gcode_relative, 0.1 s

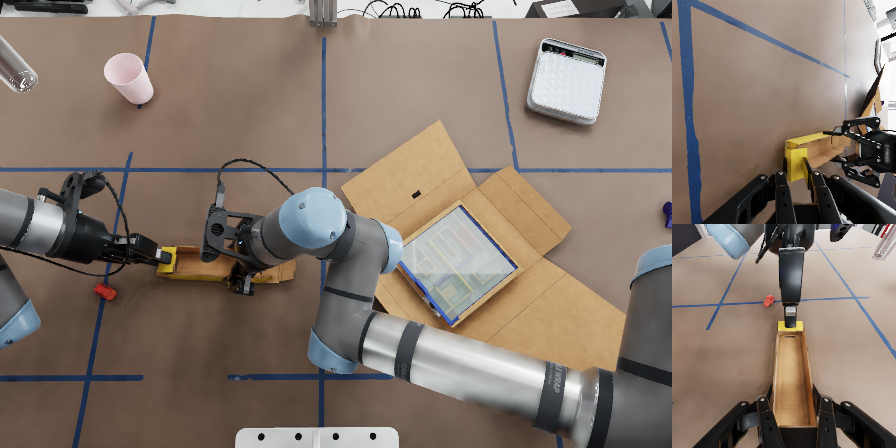R 396 163 19, 2 54 -84, 100 -5 -1, 56. L 402 285 39, -2 -62 -79, -4 -79 62, 27. Camera 189 -20 792, 35 -1 -94, -1 -100 1

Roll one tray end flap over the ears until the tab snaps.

T1 G91 G1 X0.0 Y0.0 Z0.0 A0.0 B0.0 C0.0 S55.6
T2 G91 G1 X-0.1 Y-0.8 Z-0.3 A2.8 B0.0 C-0.2 S26.1
